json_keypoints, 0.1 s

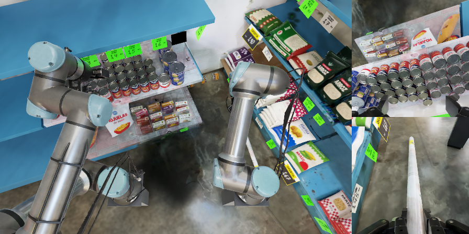R 539 -382 277, -47 -21 -86, -37 93 -2, 28. L 367 375 932, 47 1 -88, -3 100 0, 88. Camera -148 40 1589, 45 1 -89, 0 -100 -2
{"right": {"points": [595.2, -356.5, 379.5, 547.5, -403.7, 277.2, 529.6, -359.5, 276.2]}, "left": {"points": [309.6, 373.1, 1037.6, 365.1, 428.4, 932.0, 367.9, 320.9, 932.0]}}

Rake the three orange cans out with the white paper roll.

{"right": {"points": [591.6, -346.1, 459.9, 551.0, -375.7, 350.5, 543.8, -357.0, 350.0]}}
